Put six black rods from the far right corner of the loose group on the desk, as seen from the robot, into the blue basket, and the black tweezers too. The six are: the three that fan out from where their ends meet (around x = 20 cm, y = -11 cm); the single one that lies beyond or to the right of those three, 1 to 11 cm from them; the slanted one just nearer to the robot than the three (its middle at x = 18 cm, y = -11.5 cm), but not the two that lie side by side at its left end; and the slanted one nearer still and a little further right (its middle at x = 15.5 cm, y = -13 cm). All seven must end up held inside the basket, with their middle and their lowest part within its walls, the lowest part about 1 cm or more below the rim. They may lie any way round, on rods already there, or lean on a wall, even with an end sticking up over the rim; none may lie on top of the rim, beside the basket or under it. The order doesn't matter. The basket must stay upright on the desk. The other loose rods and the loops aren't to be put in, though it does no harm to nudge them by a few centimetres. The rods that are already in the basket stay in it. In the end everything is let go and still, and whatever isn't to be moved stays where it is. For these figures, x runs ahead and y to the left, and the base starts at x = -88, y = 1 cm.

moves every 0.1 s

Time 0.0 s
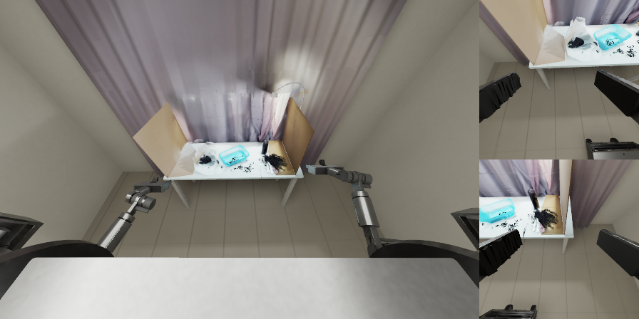C549 R624704414499566575600501500096e631668276 L367721397501567574600500499096e362670260 E500548

R499510492498501501500e500501495
R496536470493503504500e499504480
R492567439486505506500e498506461
R491591407480508508500e498506444
R493601381476512509500e499503432
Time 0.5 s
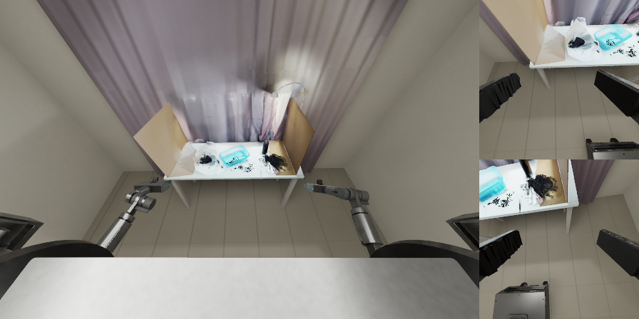C549 R622730389498579561599510491096e630670262 L367721397501567574600500499096e362670260 E500548

R496600358474514508500e500497424
R498556412485508504500e500496454
R501549405484509503500e500492454
R504563357476516504500e501485434
R502538406484509502500e501489458
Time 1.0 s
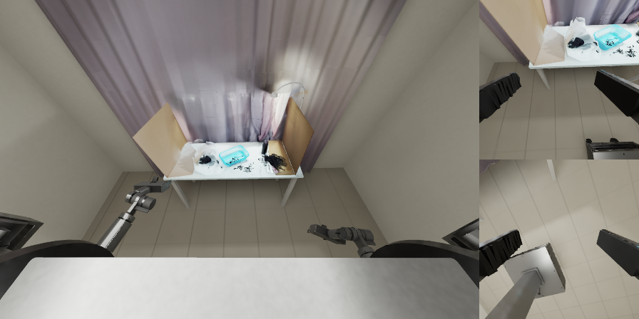C549 R621770320499597523592510461096e630665227 L368721398501567574600500499096e362670260 E500548

R503525415487508501500e501487463
R506529382482513501500e501480450
R506522391483511500500e500480456
R504510435490507499500e500487474
R501503477497503500500e500495490
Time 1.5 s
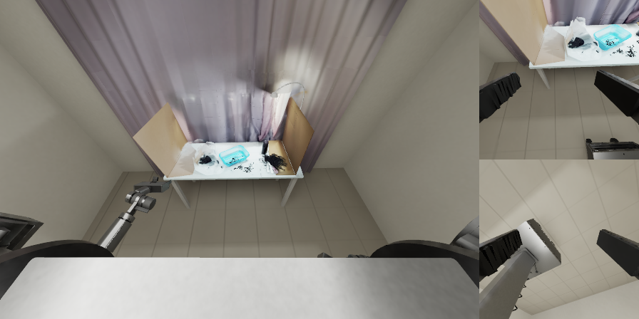C549 R623780276500600500584500445096e630658210 L367721397501567574600500499096e362670260 E500548

R500501496
hold
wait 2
B505499503
B510498506
B515497509
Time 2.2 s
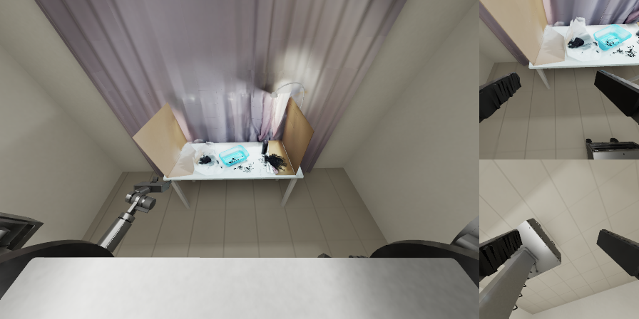C549 R626779276500600500584500446096e634658210 L370720395500567574600500500096e366670258 E500548

B518496510
B520496512
B520495513
B521495513
B521495513
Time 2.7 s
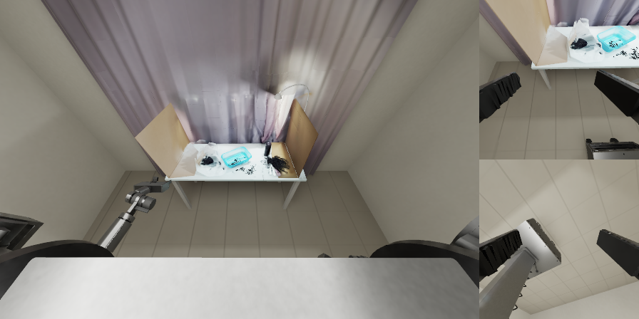C549 R623783274500600500585500447096e632661208 L366724391499567574600500501096e363673254 E500548

B521495513
B521495514
B520495514
B520494514
B520494513
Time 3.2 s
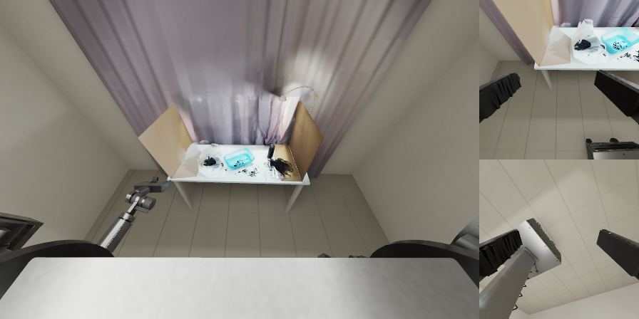C548 R621782276500600500584500446096e629660210 L364722396500567574600500500096e360672258 E500548

B520494513
B521494513
B521495513
B521495514
B521495514
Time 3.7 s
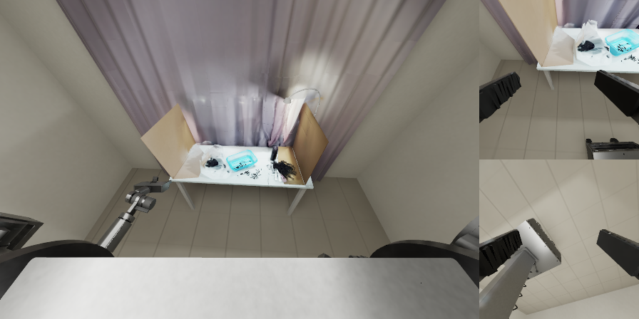C548 R624779276500600500584500446096e631657210 L368720397501567574600500499096e363670260 E500548

B520495514
B520495514
B520494513
B520494513
B521494513
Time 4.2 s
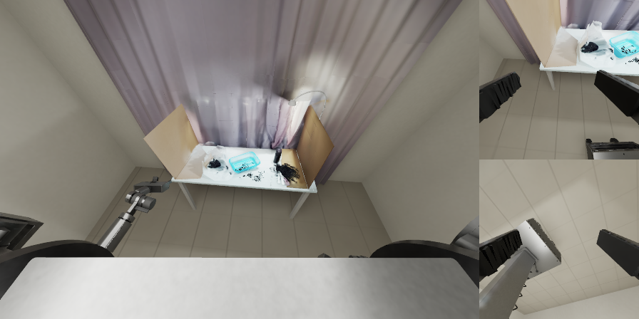C549 R624781278500600500584500446096e632659211 L367721397500567574600500500096e363671259 E500548

B521494513
B521495514
B521495514
B520495514
B520495513
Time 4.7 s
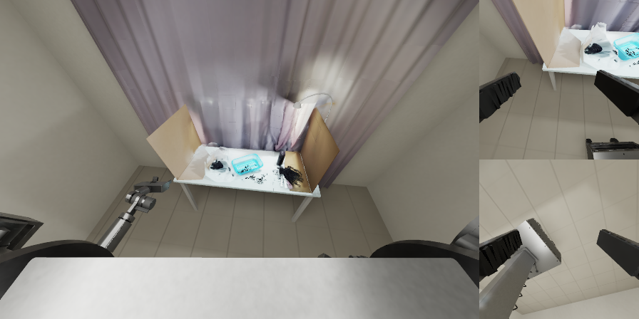C549 R625779280500600500585500447096e633657214 L366720396499567574600500501096e364670258 E500548

B520495513
B520494513
B520494513
B520494514
B520494514
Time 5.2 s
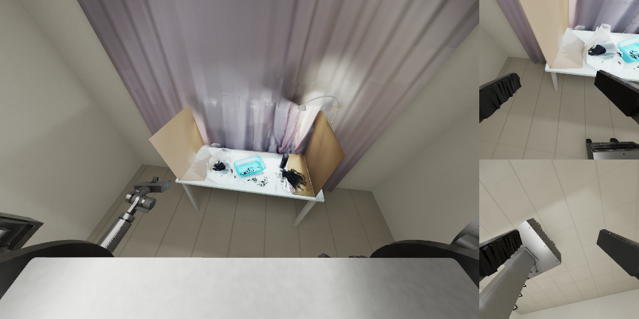C548 R625778280500600500584500446096e633656213 L369719400500567574600500499096e364669263 E500548

B520495514
B520495514
B521495513
B521495513
B521495513
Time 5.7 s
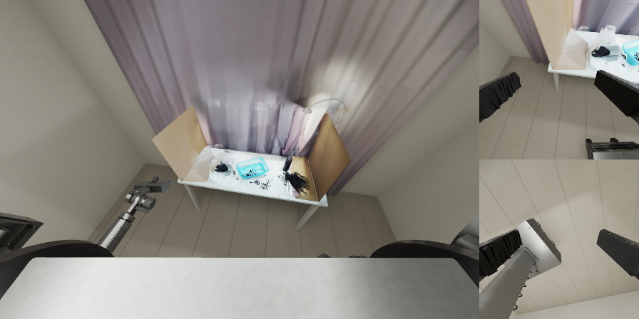C549 R626782277500600500585500447096e634660210 L368722394499567574600500501096e365672256 E500548

B521495513
B520495514
B520495514
B520495514
B520496513
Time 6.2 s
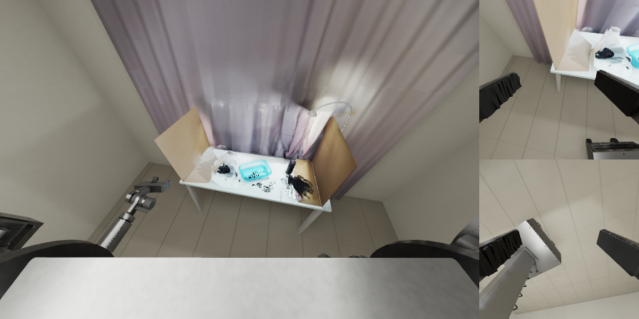C549 R622778274500600500583500445096e629656208 L368719398501567574600500498096e361668261 E500548

B520496513
B521496513
B521496513
B521496514
B521497514
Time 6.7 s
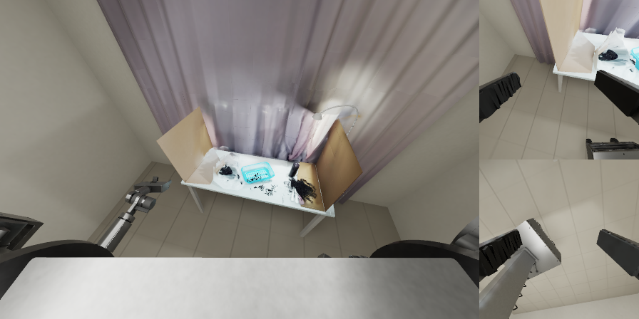C548 R626779278500600500584500446096e634657211 L370720397500567574600500500096e366669260 E500548

B521497514
B521498514
B521498513
B521498513
B521498513
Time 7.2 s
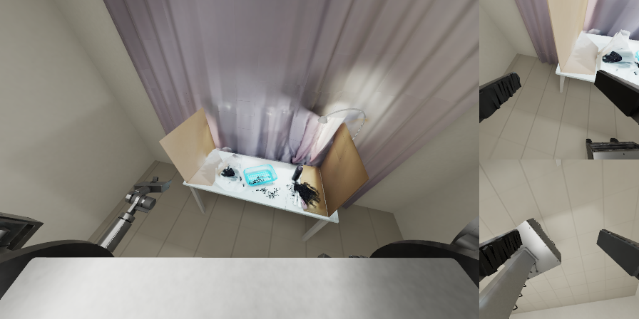C548 R624778279500600500584500446096e632656212 L368719399500567574600500500096e364668261 E500548

B521498513
B521498514
B521498514
B521498514
B521498514
